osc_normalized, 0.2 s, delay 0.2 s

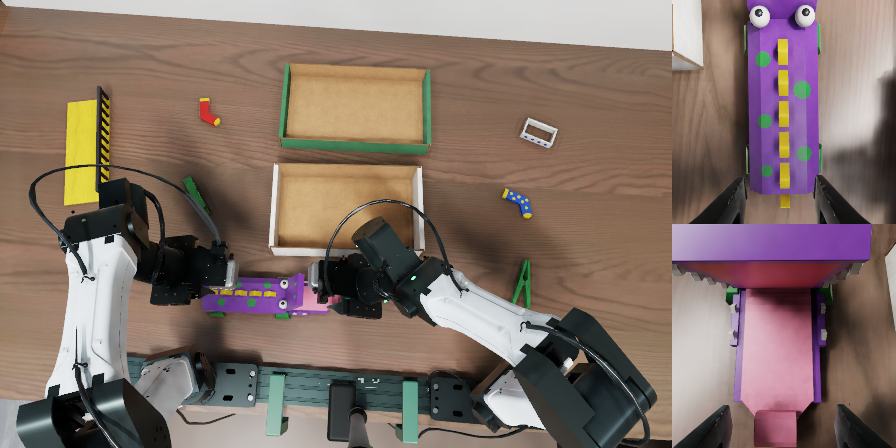R 167 27 52, -3 62 -78, 100 4 -1, 48. L 159 231 127, 1 -42 -91, -100 -3 0, 33. Camera 10 23 925, 31 1 -95, 6 -100 1

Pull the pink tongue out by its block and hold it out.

[-0.001, 0.000, -0.035, 0.000, 0.000, 0.000, -0.05, 0.000, 0.000, 0.000, 0.000, 0.000, 0.000, 0.30]
